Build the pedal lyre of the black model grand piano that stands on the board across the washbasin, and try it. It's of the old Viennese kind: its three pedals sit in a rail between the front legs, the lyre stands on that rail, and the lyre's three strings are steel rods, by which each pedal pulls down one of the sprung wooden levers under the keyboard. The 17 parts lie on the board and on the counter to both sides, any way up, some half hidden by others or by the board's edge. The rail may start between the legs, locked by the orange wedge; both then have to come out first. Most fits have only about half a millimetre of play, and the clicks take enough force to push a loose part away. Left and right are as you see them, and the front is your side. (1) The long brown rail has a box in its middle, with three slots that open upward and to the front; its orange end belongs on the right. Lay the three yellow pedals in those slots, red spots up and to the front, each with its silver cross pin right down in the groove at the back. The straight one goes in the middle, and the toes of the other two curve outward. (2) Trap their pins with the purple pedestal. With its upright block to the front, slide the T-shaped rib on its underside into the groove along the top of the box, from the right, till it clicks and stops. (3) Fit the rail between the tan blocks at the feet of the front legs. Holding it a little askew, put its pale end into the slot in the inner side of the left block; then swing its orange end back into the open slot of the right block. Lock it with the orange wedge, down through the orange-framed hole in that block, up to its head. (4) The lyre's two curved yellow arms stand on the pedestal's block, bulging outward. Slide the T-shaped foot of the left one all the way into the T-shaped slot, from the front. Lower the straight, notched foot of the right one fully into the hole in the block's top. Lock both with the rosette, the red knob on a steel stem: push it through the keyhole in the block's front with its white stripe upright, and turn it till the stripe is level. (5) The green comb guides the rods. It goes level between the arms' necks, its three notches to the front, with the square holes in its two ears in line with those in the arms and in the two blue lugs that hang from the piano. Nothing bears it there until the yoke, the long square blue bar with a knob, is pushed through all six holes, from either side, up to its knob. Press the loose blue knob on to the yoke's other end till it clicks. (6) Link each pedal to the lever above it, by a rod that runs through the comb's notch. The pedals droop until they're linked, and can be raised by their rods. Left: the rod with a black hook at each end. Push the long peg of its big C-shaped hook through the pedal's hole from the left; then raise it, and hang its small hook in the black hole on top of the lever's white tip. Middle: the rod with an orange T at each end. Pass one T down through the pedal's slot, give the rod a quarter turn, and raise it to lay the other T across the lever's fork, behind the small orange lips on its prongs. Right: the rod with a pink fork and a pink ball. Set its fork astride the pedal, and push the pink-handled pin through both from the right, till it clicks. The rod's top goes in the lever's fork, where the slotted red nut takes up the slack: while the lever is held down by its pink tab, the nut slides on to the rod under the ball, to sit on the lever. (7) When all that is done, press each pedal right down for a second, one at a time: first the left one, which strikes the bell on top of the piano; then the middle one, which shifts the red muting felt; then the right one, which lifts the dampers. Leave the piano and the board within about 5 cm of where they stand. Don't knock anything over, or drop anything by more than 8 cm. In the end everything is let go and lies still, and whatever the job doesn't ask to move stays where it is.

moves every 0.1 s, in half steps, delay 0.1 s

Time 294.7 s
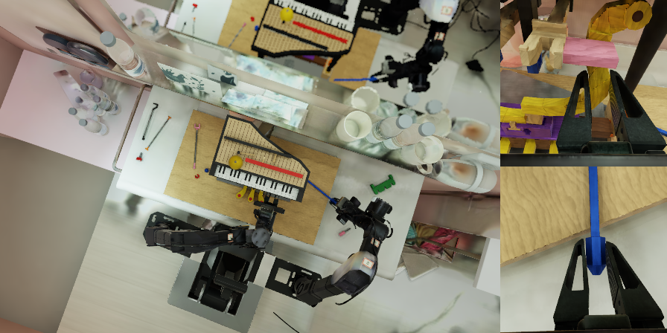C588 R580807230447574542562500579017 L521769246530505595595485471015

R498498500500500502510 L496478498501500492490
R498496502 L496478498501500492490
R502494500 L496478498501500492490
R506492497 L496478498501500492490
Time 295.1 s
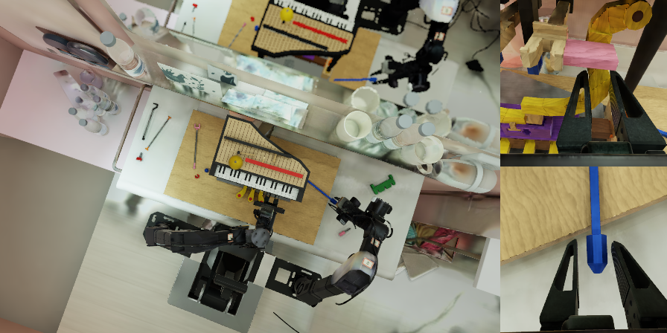C588 R580807230447574541562501578028 L521769246530504595595485471015

R511482493 L496478498499500492490
R517474490 L496480498499500492490
R521470488 L496478498501500492490
R521470488 L496476498501500490490
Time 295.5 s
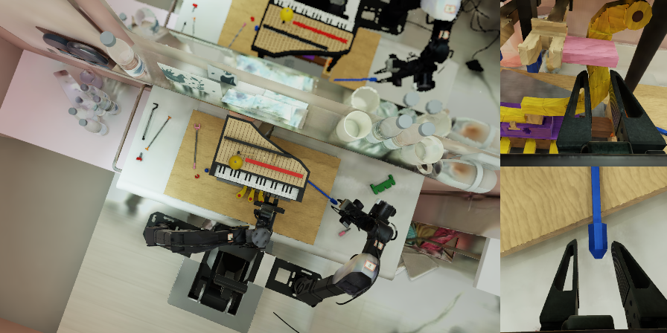C588 R583804227447575541562501578028 L521770246530505595595485471015

R513482494 L496478498501500490490
R506492501 L496478498501500492490
L496478498501500492490
L496478498501500492490
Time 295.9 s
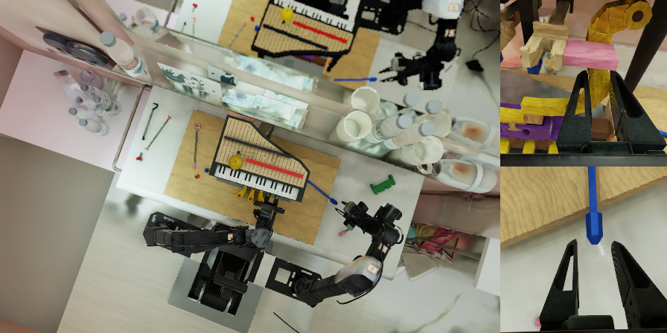C588 R585801226448575541562501578028 L521769246530504595594484471015

L496478498501500492490
L496480498501500492490
L496480498499500492490
L496480498499500494490
